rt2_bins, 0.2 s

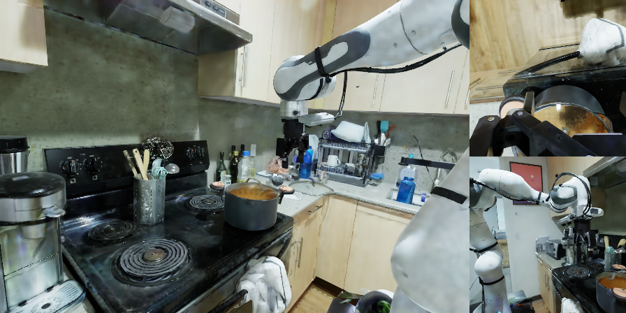R 374 -284 274, -6 -10 -99, 22 97 -11, 88. Camera 77 464 432, 58 -79 -17, -80 -60 6

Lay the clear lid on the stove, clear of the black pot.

0 171 113 122 136 122 124 0
